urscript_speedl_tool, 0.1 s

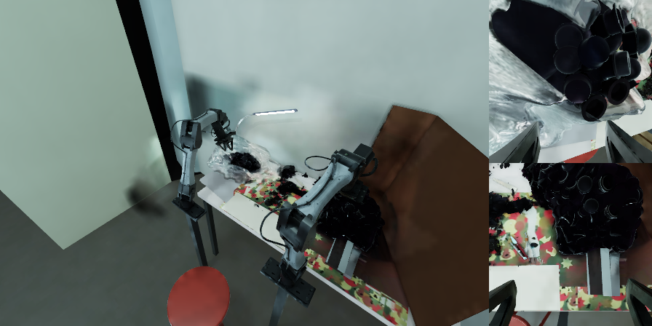R 378 555 543, 29 87 40, 79 1 -61, 98. L -105 691 1056, 37 92 -12, 76 -38 -53, 58. Camera 881, 0 61 79, 100 0 0

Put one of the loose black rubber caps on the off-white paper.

speedl(in_tool([0.000, 0.000, 0.000, 0.00, 0.00, 0.00]), a=5) # right
rq_move(0) # right
speedl(in_tool([0.005, -0.003, 0.048, -0.02, 0.02, -0.02]), a=5) # left
rq_move(128) # left
